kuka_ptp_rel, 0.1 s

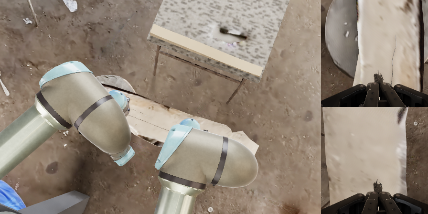R joints 96 -2 93 -182 -90 -85, 496 -93 428, -1 0 -100, -100 -3 1, 0. L joints 63 -2 97 -186 -91 62, 490 182 426, 0 0 -100, 100 4 0, 1. Camera 362 -41 1922, 14 6 -99, 37 -93 0

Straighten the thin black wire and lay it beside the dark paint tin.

R: PTP_REL {A1 -0.50, A2 0.00, A3 0.18, A4 -0.18, A5 0.00, A6 -0.51}
R: GRIP(0.2)
L: PTP_REL {A1 -0.54, A2 -0.07, A3 -0.11, A4 0.18, A5 0.00, A6 -0.54}
L: GRIP(0.0)
